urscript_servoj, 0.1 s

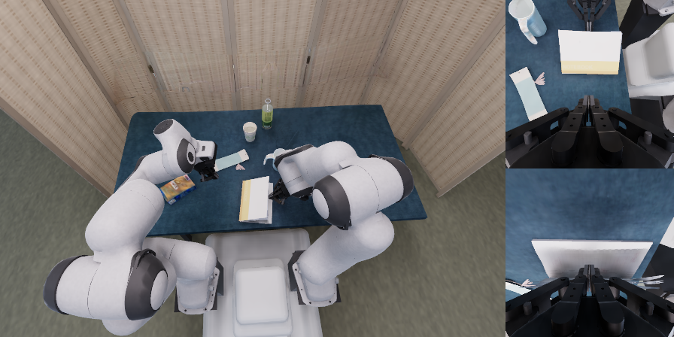R joints 37 -4 -21 -165 83 149 -11, 308 -94 69, 6 57 -82, -100 10 0, 1. L joints -12 -34 6 -158 -20 122 55, 333 148 255, -4 -34 -94, -99 10 0, 1. Camera -169 -1 1174, 50 -1 -87, -5 -100 -2
servoj([0.6545, -0.0730, -0.3649, -2.8855, 1.4526, 2.6092, -0.1895]) # right
rq_move(251) # right
servoj([-0.2036, -0.6016, 0.0961, -2.7554, -0.3446, 2.1339, 0.9535]) # left
rq_move(251) # left

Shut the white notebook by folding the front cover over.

servoj([0.6342, 0.0235, -0.3931, -2.8638, 1.5303, 2.5652, -0.3224]) # right
rq_move(255) # right
servoj([-0.2077, -0.6028, 0.0946, -2.7595, -0.3487, 2.1377, 0.9547]) # left
rq_move(255) # left
